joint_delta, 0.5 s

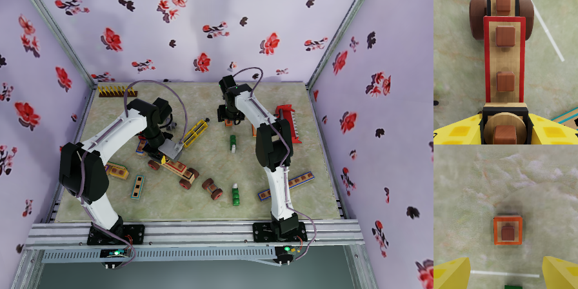R joints 21 132 116 -60 3 15, 477 -132 67, 25 4 -97, 10 -100 -1, 57. L joints -27 104 88 -79 15 96, 261 125 123, -20 -19 -96, -85 53 7, 31. Camera -121 -44 912, 48 -3 -88, -2 -100 2

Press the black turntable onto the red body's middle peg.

R500500500500500500499 L499465456552498499469
